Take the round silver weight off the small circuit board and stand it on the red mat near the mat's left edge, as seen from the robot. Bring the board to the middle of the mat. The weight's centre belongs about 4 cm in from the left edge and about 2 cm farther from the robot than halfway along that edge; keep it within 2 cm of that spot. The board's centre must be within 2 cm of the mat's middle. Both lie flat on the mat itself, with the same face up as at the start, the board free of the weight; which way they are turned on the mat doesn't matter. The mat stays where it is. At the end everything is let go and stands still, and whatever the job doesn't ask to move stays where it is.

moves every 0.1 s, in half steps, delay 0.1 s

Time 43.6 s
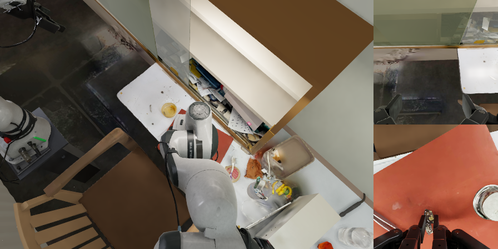C570 R513776327499600498450501586016e514640230 L394682409535589531566500425089e298632293

R501508504
R504506505
R502506503
R501504504
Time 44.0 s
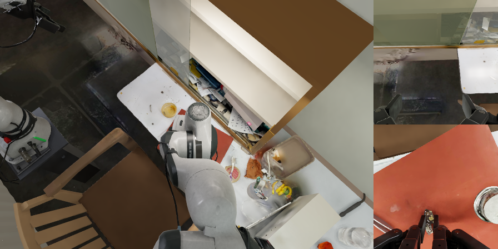C570 R513777327499600498450501586016e514641230 L394682409535589531566500425089e298632293

R501502504
R502502503
R502502503
R501502504
hold
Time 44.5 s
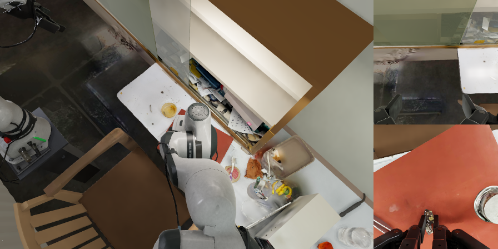C570 R513777328500600499450501586016e514641231 L394682409535589531566500425089e298632293

hold
hold
hold
R500500500500500500514
R500498500500500500514
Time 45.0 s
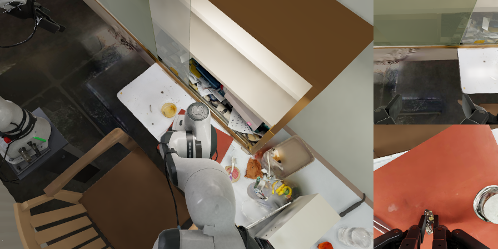C570 R513777328500600499450501586016e514641231 L394682409535589531566500425089e298632293

R500498500500500500514
R500496500500500500506
R499478498
R500460497
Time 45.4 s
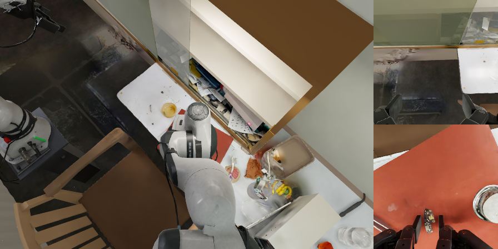C570 R513776328500600499450501586030e513640230 L394682409535589531566500425089e298632293

R495432494
R492420489
R485416484
R483420478
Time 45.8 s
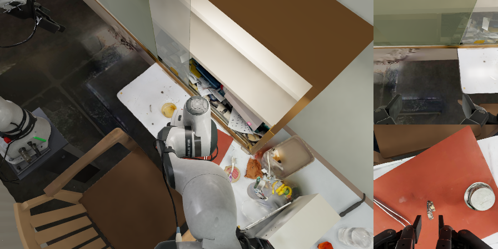C570 R512760327500600499450501587029e512633224 L394682409535589531566500425089e298632293

R484440482
R488454484
R494480492
R498496494
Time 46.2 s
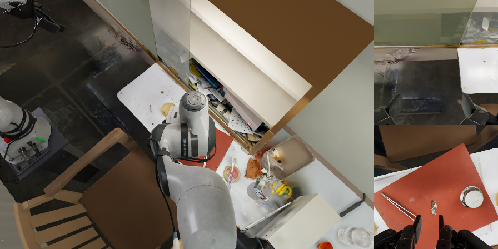C570 R509750325500600499450501586029e511627219 L394682409535589531566500425089e298632293

R500504497
hold
hold
hold
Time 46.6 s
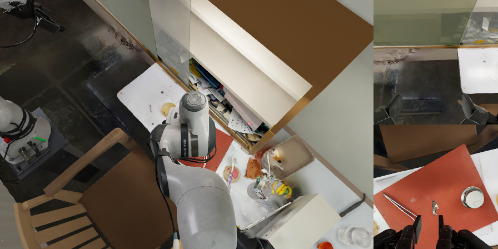C570 R510751325500600499450501586029e511627219 L394682409535589531566500425089e298632293

hold
hold
hold
hold
hold
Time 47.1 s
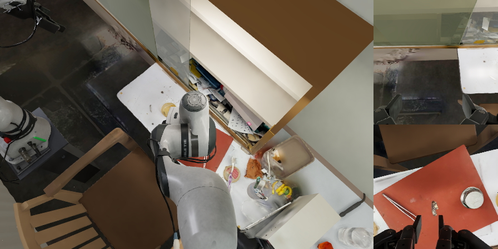C570 R509751324500600499450501586029e511627219 L394682409535589531566500425089e298632293

hold
hold
hold
hold
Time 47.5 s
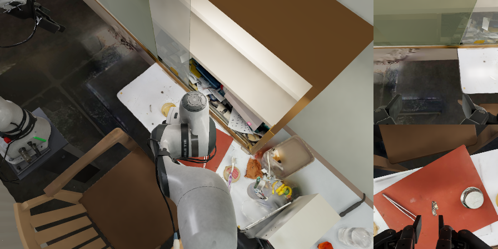C570 R509751324500600499450501586029e511627219 L394682409535589531566500425089e298632293

hold
hold
hold
hold
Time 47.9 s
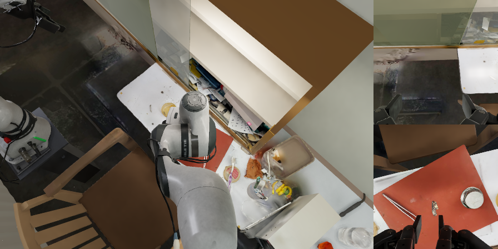C570 R509751324500600499450501586029e511627219 L394682409535589531566500425089e298632293

done
